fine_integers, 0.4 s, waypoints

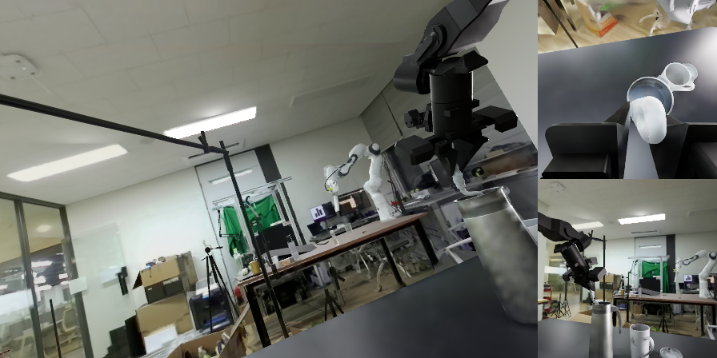R 522 32 291, 63 -6 -78, -9 -100 1, 10. Camera 19 386 292, 98 -3 20, 4 -94 -34
52219,3239,29116,29231,-1311,10382,996

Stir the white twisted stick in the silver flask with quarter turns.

52809,2763,29016,28696,-4227,10313,0
